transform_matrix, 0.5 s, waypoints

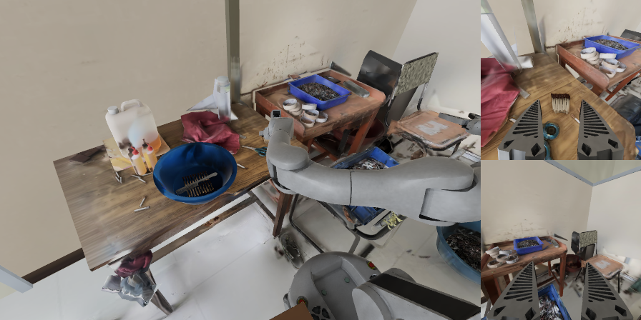R 356 -547 253, 88 -40 -25, -42 -91 1, 119. L 768 150 79, 71 -29 -64, -38 -93 0, 98. Camera -70 685 792, 68 -29 -68, -40 -92 0
right matrix: 0.233 -0.417 0.878 0.356 -0.100 -0.909 -0.405 -0.547 0.967 0.006 -0.254 0.253; gripper: 0.119
left matrix: 0.591 -0.376 0.713 0.768 -0.241 -0.926 -0.289 0.150 0.770 -0.001 -0.638 0.079; gripper: 0.098

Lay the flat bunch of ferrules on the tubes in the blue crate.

right matrix: 0.233 -0.419 0.878 0.355 -0.101 -0.908 -0.407 -0.548 0.967 0.006 -0.254 0.253
left matrix: 0.639 -0.374 0.672 0.802 -0.258 -0.928 -0.270 0.136 0.725 -0.001 -0.689 0.023; gripper: 0.087
